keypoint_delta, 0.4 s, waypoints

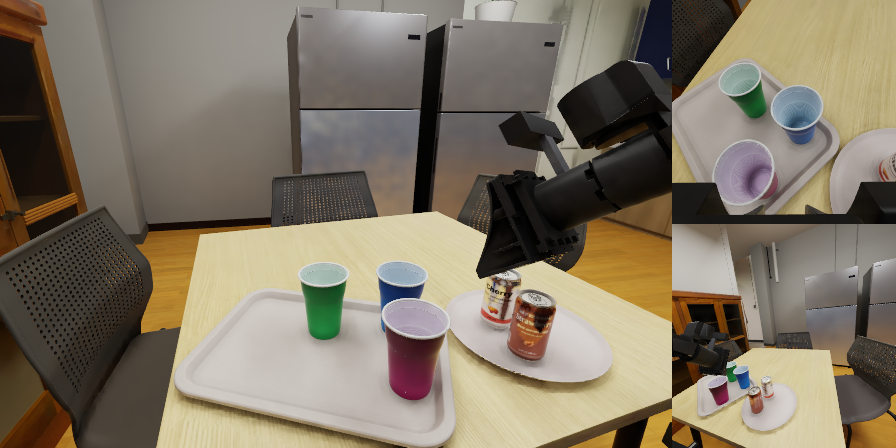R 201 189 375, -53 61 58, 80 15 58, 35. Camera 385, 0 32 95, 100 0 0

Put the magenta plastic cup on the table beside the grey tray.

R489525500499502492490503490
